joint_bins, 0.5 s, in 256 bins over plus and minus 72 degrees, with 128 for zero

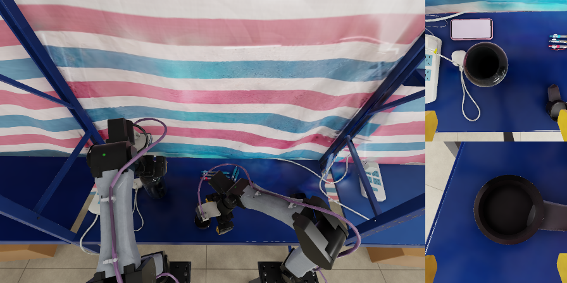R joints 46 95 59 -41 -20 -64, 189 42 67, -10 38 -92, 93 36 5, 93. L joints 12 77 97 -84 5 12, 270 275 310, 45 0 -89, -1 -100 -1, 93. Camera -71 71 876, 62 -2 -78, 0 -100 3

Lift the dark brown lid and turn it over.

128 129 128 128 128 128 255 128 128 128 128 128 128 255
